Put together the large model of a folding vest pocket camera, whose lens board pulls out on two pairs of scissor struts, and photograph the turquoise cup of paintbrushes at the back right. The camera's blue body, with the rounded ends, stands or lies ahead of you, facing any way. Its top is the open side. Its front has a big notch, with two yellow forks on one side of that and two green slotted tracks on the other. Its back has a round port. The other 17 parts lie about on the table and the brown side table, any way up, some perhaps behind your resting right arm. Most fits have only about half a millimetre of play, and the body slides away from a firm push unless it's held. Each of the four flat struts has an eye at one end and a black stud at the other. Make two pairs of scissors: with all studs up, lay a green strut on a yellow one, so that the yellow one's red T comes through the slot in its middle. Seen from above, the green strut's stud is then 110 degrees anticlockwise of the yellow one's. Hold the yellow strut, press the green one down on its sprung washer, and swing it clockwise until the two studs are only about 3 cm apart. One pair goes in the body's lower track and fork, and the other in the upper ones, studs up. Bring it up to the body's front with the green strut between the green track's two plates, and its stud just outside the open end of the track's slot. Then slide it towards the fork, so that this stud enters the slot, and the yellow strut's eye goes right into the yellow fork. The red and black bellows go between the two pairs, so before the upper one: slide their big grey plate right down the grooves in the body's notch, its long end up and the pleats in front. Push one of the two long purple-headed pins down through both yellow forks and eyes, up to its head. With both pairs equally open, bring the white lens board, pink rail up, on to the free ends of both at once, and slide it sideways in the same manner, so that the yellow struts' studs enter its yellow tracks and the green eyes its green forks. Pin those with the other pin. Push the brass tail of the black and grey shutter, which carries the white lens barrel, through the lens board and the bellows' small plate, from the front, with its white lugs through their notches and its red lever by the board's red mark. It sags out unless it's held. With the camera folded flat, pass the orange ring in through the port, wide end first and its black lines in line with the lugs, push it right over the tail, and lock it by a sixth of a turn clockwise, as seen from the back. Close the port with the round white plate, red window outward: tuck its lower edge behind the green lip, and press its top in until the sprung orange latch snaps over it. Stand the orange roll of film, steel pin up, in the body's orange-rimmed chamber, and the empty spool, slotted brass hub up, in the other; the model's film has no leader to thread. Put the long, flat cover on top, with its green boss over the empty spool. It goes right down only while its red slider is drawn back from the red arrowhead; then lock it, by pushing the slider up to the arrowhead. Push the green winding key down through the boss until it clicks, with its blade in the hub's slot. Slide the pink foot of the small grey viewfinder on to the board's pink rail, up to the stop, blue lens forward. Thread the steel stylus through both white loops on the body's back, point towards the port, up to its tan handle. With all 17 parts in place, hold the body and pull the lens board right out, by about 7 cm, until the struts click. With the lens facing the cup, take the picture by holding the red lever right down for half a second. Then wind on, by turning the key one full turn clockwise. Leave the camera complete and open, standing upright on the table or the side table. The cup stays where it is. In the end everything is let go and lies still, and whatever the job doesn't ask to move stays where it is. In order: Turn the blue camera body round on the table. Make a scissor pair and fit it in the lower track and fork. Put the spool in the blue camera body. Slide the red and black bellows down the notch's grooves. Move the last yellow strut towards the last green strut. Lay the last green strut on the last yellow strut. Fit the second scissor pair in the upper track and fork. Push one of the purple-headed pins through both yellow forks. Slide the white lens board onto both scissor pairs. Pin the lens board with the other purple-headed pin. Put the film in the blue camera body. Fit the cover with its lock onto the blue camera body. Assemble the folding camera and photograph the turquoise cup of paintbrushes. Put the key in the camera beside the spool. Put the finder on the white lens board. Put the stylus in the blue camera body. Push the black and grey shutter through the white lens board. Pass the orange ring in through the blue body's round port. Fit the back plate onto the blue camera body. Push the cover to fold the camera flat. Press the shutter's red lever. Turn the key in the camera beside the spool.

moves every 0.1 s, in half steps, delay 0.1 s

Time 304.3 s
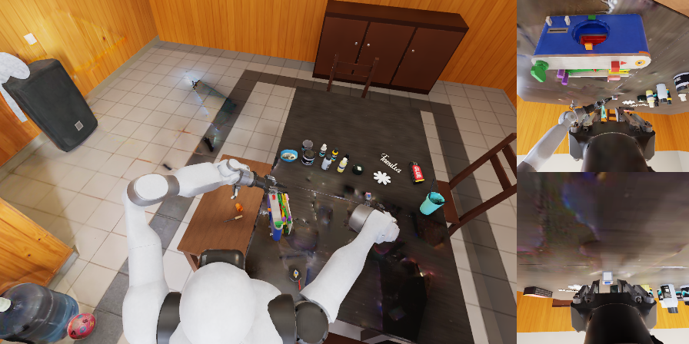C551 R660787440516551585402501518036e598680345 L543742420586550508489502599028e418663360

hold
hold
hold
hold
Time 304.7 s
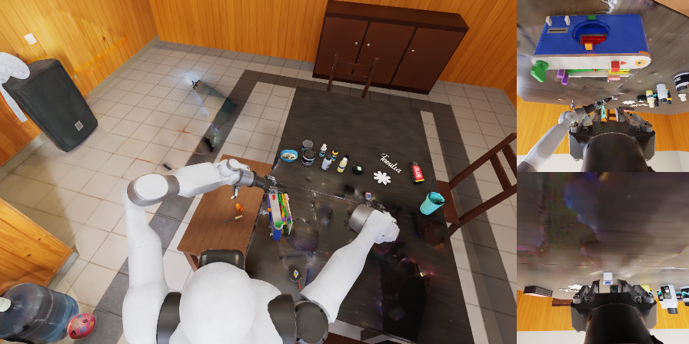C551 R660787439516551585402502518036e598680345 L543742420586550508489502599028e418663360

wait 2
R501504504
R503508510
R504508514
R505506511
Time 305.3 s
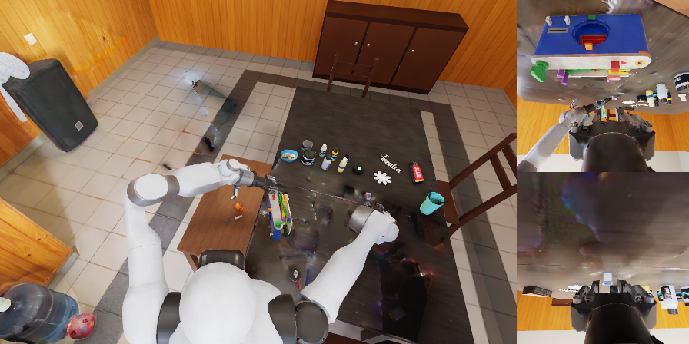C551 R660788441516550585402502518036e598681345 L543742420586550508489502599028e418663360

R504504507
R502506508
R502506508
R503506510
